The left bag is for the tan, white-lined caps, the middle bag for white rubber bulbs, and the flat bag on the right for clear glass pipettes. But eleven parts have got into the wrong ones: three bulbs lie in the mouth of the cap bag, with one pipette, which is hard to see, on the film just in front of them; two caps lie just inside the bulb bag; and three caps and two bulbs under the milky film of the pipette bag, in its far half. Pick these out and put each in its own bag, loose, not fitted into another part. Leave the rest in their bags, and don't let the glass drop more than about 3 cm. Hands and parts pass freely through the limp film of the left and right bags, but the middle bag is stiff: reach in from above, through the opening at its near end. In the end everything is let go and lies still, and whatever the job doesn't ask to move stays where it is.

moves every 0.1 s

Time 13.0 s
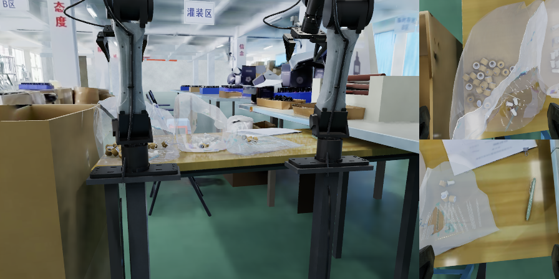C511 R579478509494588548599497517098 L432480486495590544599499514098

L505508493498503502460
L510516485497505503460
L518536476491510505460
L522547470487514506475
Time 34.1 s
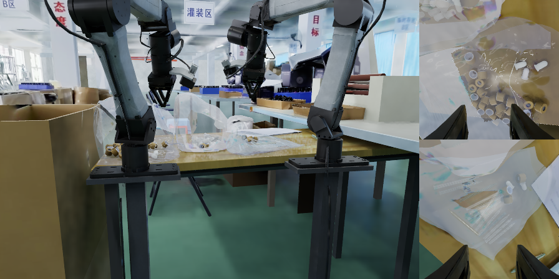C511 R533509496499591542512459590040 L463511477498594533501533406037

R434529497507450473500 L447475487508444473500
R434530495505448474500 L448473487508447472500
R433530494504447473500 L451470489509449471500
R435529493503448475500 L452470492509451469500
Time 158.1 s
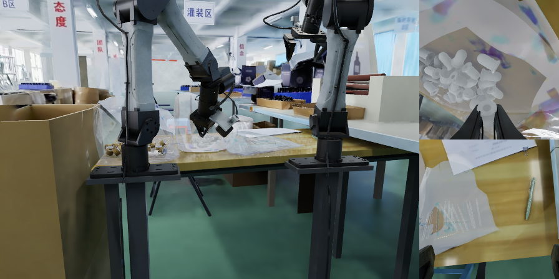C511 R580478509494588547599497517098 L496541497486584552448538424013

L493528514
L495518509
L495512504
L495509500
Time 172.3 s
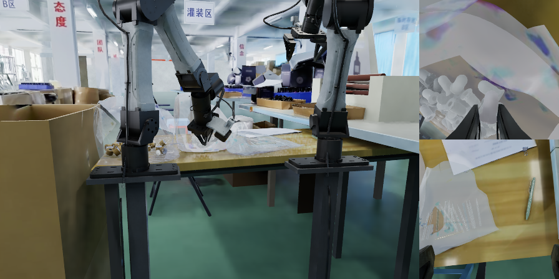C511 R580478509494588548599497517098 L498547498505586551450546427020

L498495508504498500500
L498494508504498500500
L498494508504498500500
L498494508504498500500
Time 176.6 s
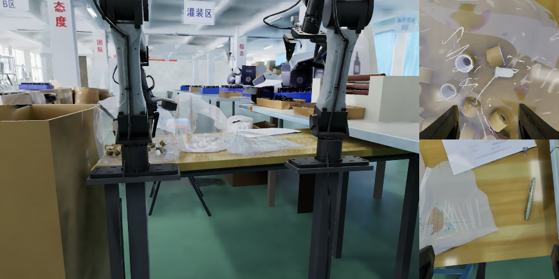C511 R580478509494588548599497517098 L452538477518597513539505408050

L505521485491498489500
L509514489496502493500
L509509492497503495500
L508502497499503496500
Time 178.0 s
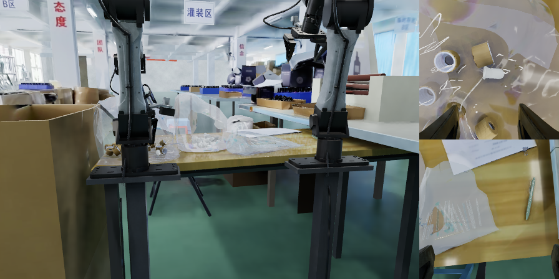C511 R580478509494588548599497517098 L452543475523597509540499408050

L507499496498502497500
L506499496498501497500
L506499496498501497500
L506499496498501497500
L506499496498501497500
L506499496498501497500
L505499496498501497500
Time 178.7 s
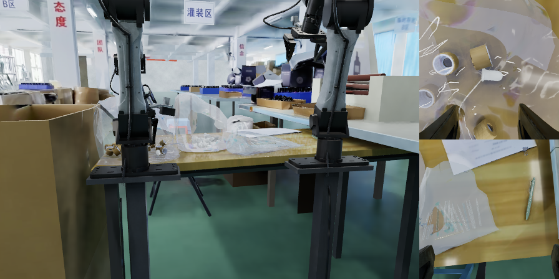C511 R580478509494588548599497517098 L453543475524597509540498408050

L504499496
L503499498
L502499499
hold
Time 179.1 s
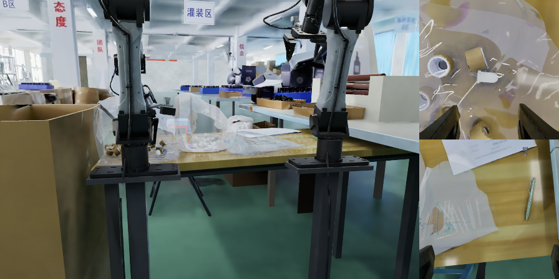C511 R580478509494588548599497517098 L454543474525596508539497408050

hold
L505508504500501500490
L508517508500501501490
L509524509500500501494
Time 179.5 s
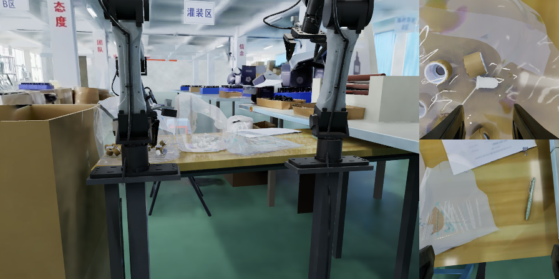C511 R580478509494588548599497517098 L455545475526596506538495407041

L508528508
L504524508502498502500
L501519509503498502500
L500511509504498502500
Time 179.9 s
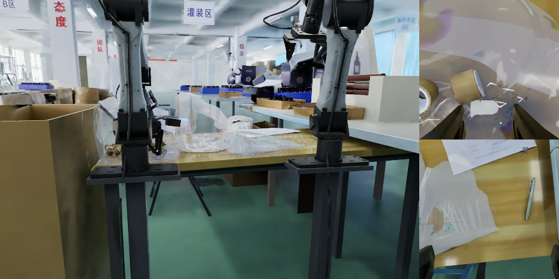C511 R580478509494588548599497517098 L457552476526596505537494407041

L499506507504498501500
L499504505503498501500
L499504504502498501500
L499504503
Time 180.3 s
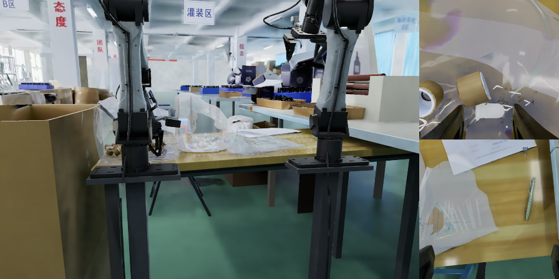C511 R580478509494588548599497517098 L457552476526596506538495408041

L499503502
L499503502
L499503501
L499503501
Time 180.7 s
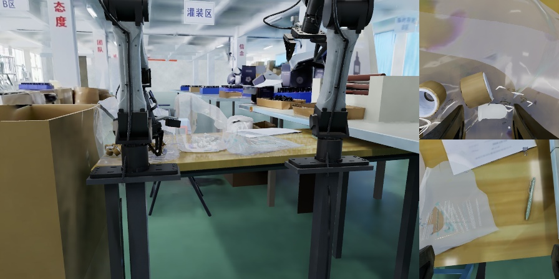C511 R580478509494588548599497517098 L457552477526596507538496408041

L500503500
L500503500
L499503500
L500503500
L500503500
L500503500
L500503500
L500503500
L499503500
L499503500501500501474
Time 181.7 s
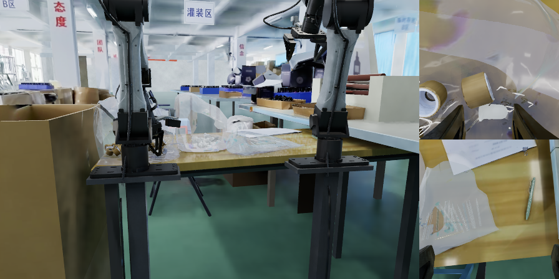C511 R580478509494588548599497517098 L457552477526596507539496408035

L499503500501500501474
L500503498500500501485
L500503497499500501494
L500503497499500501494
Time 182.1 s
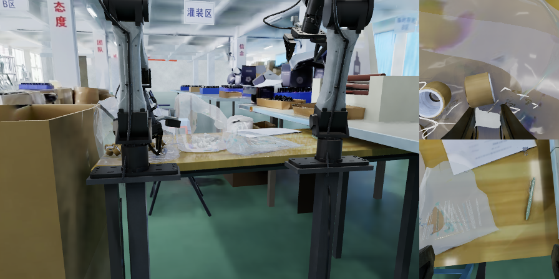C511 R580478509494588548599497517098 L457552478526596508539497408021

L500503497499500501494
L500503497499500501504
L500503497
L500503497
L500503497
L500503497
L500503497
L500503497
L500503497
L500481501504504503507
L499460504509507506500
L509446505516515510500
L518440507521521514500
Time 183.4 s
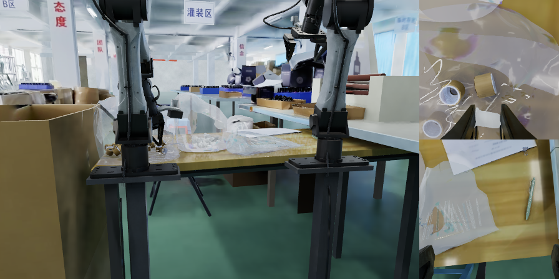C511 R580478509494588548599497517098 L460542479523596517531510405021

L538461503521527519500
L549482500521529523500
L554491513522528527500
L551491528525524528500
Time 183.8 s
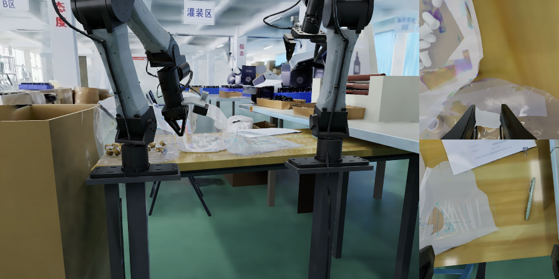C511 R580478509494588548599497517098 L481536477513595527487529405021

L542486547528520527500
L538481558530518526500
L528484560528514521500
L521490556525512518500
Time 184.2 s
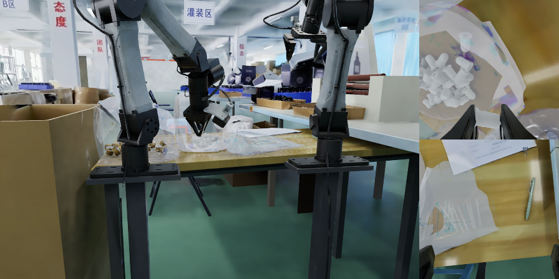C511 R580478509494588548599497517098 L494536486501591541459538417021

L508505546517507512500
L502516539511504507500
L499516533509502503500
L497515528507500502500
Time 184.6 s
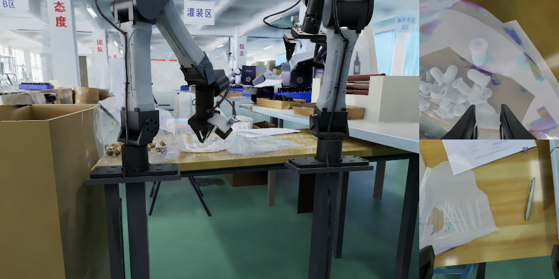C511 R580478509494588548599497517098 L496544495495588548449539423021

L497506521507500501500
L498499516507500501500
L498494513507499501514
L497494511506499501507
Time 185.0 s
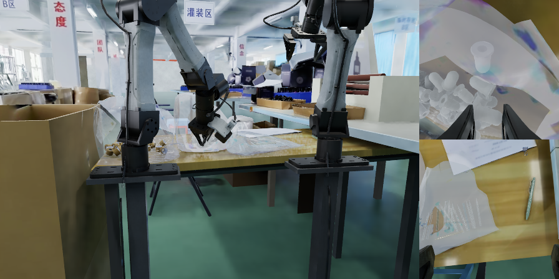C511 R580478509494588548599497517098 L497546497496587549448540425028

L496494509505498501500
L496495509504498501500
L495495508504498502500
L495495508504499502500
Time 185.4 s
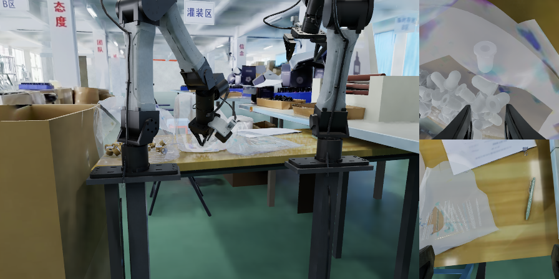C511 R580478509494588548599497517098 L497546497496587550448541425029

L495495508504499502500
L495495508504498502500
L495495508504498501500
L495495508504498501500
L495495508504498502500
L495495508504498501500
L495495508504498501500
L495495508504498501500
L495495508504498502500
L495495508504498502500
L496496507504498501500
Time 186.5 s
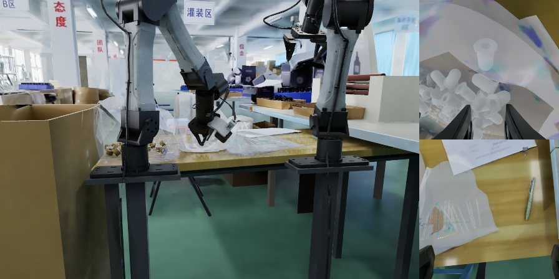C511 R580478509494588548599497517098 L497546498495586550448541425029

L497496507504499501500
L497496507503499501500
L496497506503499501500
L496497505503499501500
L496497505503499501500
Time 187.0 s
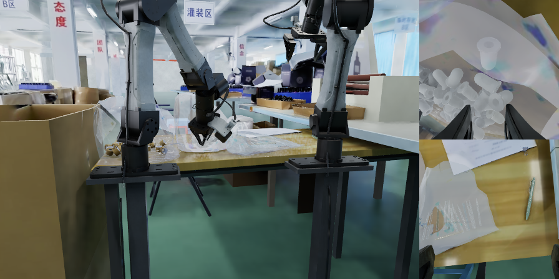C511 R580478509494588548599497517098 L497546498495586551448542425029

L496497505503499501500
L497496505503498501500
L497496505503498501500
L497496505503499501500
L497496505503499501500
L497496505503499501500
L497496505503499501500
L497496505503499501500
L497497505
L497497504
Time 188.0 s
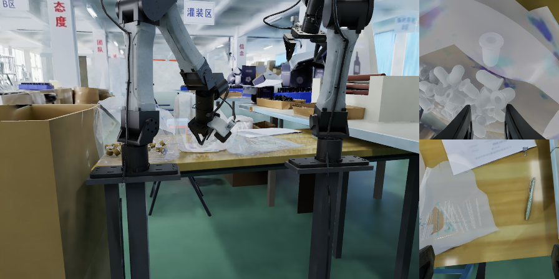C511 R580478509494588548599497517098 L496545499494585552448542426029

L498498502
hold
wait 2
L502479496502499499500
L505460491504499498500
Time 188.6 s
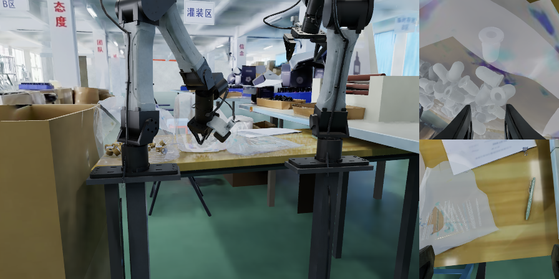C511 R580478509494588548599497517098 L495544498493585553448542426029

L498441478503492493500
L492429468503485488500
L476435465499471479500
L462447463495461474500
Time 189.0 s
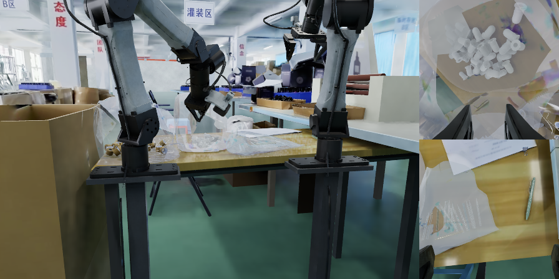C511 R580478509494588548599497517098 L492522492498581559467555423029

L453458467492453470500
L450460471492450468500
L447456478494449466500
L446452483495449465500
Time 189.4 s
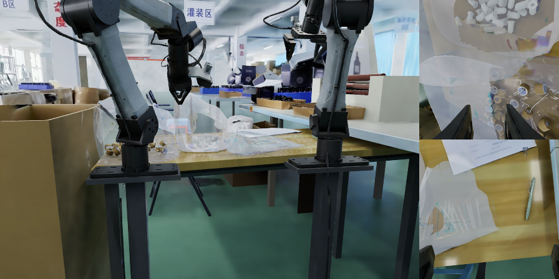C511 R580478509494588548599497517098 L473507486493583555525555420029

L446456490495449466500
L452462494494450466500
L458466496494452466540
L461467497495452465540
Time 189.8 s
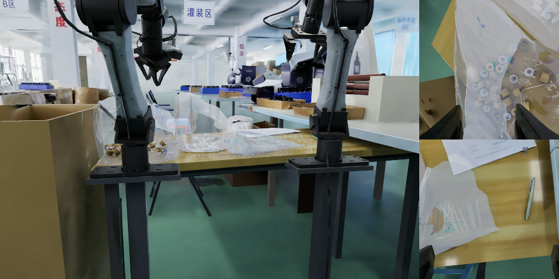C511 R580478509494588548599497517098 L451494486489586549578538450056

L463465497498454466540
L465463497500456468530
L472467497500462472523
L477472497500468475508
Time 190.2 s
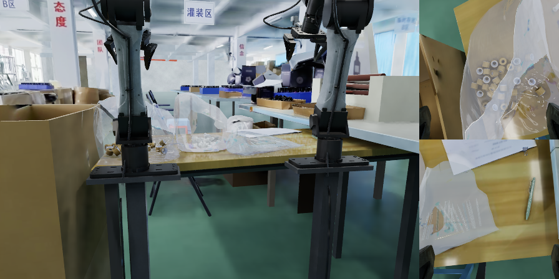C511 R580478509494588548599497517098 L436482486489588547599515494097

L487481497499477479500
L492486496499482483500
L500496498499490488500
L504503499498495492500
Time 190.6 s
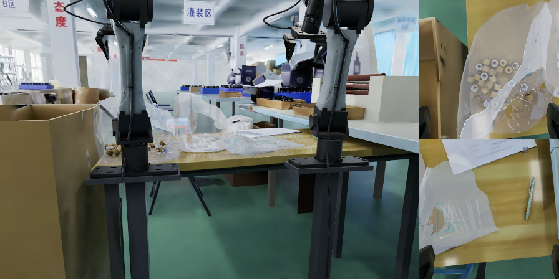C511 R580478509494588548599497517098 L431479486492589545599503512097

L505504500499498495500
L505503501499499496500
L505503501499500496500
L505503501499500496500
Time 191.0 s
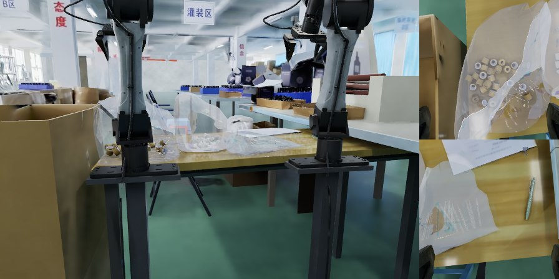C511 R580478509494588548599497517098 L431479486492589544599502514097

L505503501499500496500
L505503501499500496500
L504502501499500496500
L505502501499500497500
L504502501499500497500
L504502500499500497500
L504502500499500497500
L504502500499500497500
L504502500499500497500
L504502500499500497500
L504501501500500497500
L503501501
L502500501
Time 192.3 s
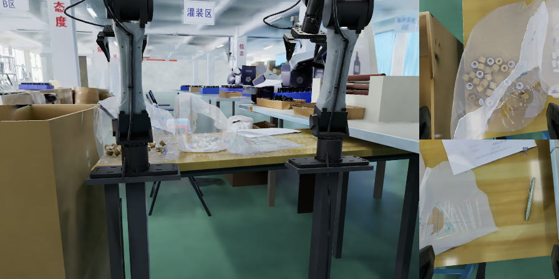C511 R580478509494588548599497517098 L432480486494590543599500514097

hold
hold
hold
hold
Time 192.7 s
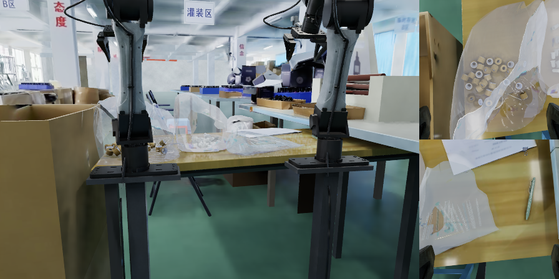C511 R580478509494588548599497517098 L432480486495590544599499514097

hold
hold
hold
hold
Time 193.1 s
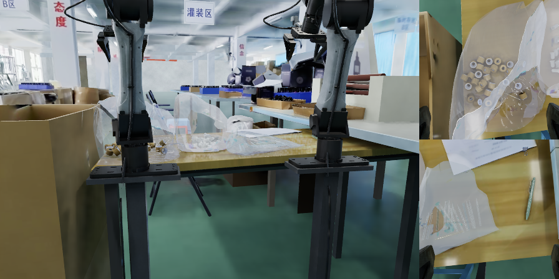C511 R580478509494588548599497517098 L432480486495590544599499514097

hold
hold
hold
hold
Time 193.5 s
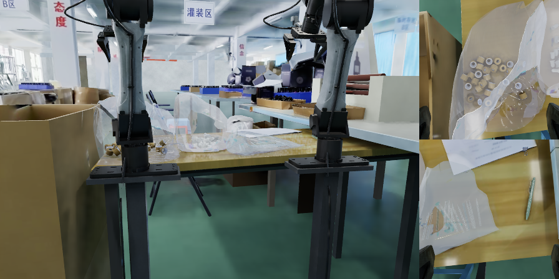C511 R580478509494588548599497517098 L432480486495590544599499514097

done
